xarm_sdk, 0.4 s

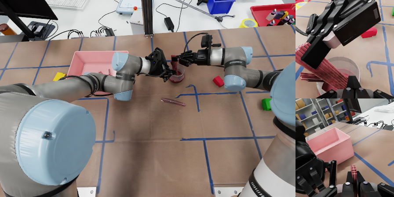R 700 -130 132, 24 93 -28, 88 -33 -35, 7. L 644 -128 86, 18 -80 -57, -98 -21 -1, 0. Camera 221 -17 704, 41 4 -91, -2 -100 -5
right.set_servo_cartesian([699.7, -130.3, 132.4, -128.5, -63.6, 20.7])
right.set_gripper_position(67)
left.set_servo_cartesian([644.1, -128.3, 85.9, -179.3, -55.1, -78.4])
left.set_gripper_position(1)

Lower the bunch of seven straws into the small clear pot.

right.set_servo_cartesian([695.7, -128.4, 113.9, -128.4, -63.6, 20.5])
right.set_gripper_position(3)
left.set_servo_cartesian([644.1, -128.2, 86.1, -179.3, -55.1, -78.4])
left.set_gripper_position(4)
